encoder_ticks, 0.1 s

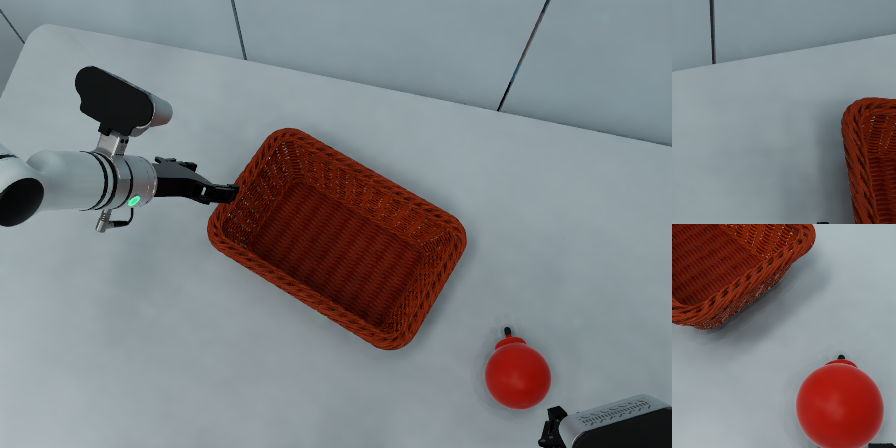R joints 6 63 -143 -125 15 42 48, 264 -241 132, 46 22 -86, 44 -90 1, 0. L joints -45 -68 148 73 -93 -27 -7, 467 223 139, 42 -31 -85, -34 -93 17, 62. Camera 160 -5 951, 33 7 -94, 20 -98 0
2117,2762,420,626,2224,2530,2591,0,1537,1275,3732,2875,992,1736,1973,62

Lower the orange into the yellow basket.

2145,2828,425,678,2208,2541,2597,0,1537,1275,3732,2875,991,1736,1973,62
